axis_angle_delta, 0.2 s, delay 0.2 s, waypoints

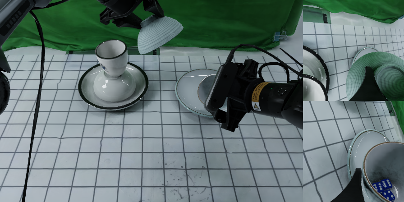R 413 -135 99, 69 36 -62, 72 -34 61, 72. L 535 21 210, 40 -60 -70, -13 -79 60, 49. Camera 20 13 505, 67 0 -74, 1 -100 1

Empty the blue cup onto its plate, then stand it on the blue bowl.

right position: 6.0 -0.1 -0.9; rotation: -0.96 0.06 0.28 27.5; gripper: 3.2
left position: 0.0 0.0 0.1; gripper: 0.7
